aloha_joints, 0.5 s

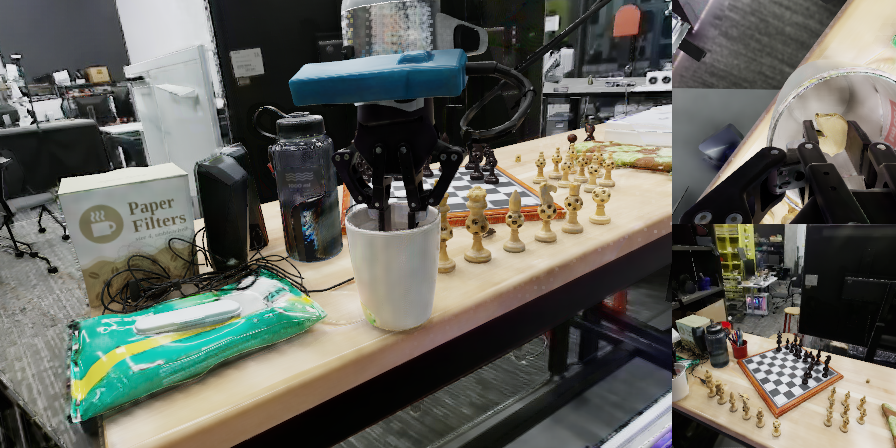R joints 10 -23 38 -147 17 129 90, 277 313 102, 0 0 -100, 81 58 0, 27. Camera -72 584 266, 83 -46 -33, -51 -85 -9
[0.180, -0.410, 0.663, -2.573, 0.302, 2.247, 1.564, 0.31]

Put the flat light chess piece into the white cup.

[0.161, -0.380, 0.685, -2.560, 0.290, 2.259, 1.589, 0.00]
